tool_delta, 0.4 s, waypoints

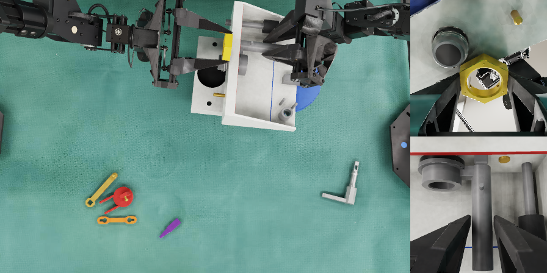R 140 667 291, -72 69 9, 13 0 99, 17. L 56 628 275, 100 1 -9, 9 -43 90, 42. Camera 801, 4 98 20, 100 -4 0

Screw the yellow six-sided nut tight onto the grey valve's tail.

R502500500504496503483 L500500500500500500458
